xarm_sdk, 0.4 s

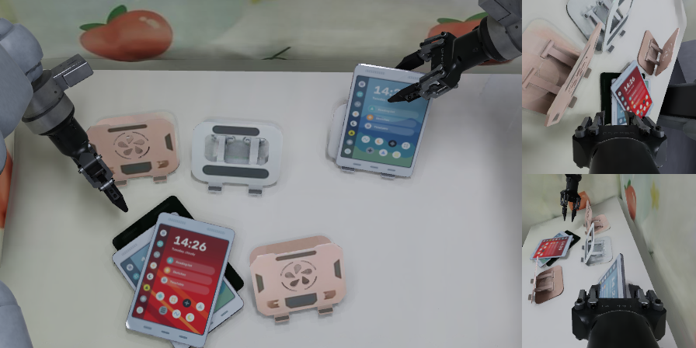R 592 -196 157, -7 68 -73, 96 -16 -24, 54. L 423 247 75, -51 -44 -73, -59 -44 68, 39. Camera 94 18 1256, 30 0 -95, 0 -100 0
right.set_servo_cartesian([592.4, -195.9, 156.7, -161.5, -40.0, 68.2])
right.set_gripper_position(450)
left.set_servo_cartesian([422.8, 247.3, 74.8, 137.3, -2.0, -51.2])
left.set_gripper_position(326)

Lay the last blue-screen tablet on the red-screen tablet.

right.set_servo_cartesian([569.2, -192.3, 177.5, -155.2, -39.0, 64.2])
right.set_gripper_position(452)
left.set_servo_cartesian([422.9, 247.5, 74.8, 137.3, -2.0, -51.1])
left.set_gripper_position(337)
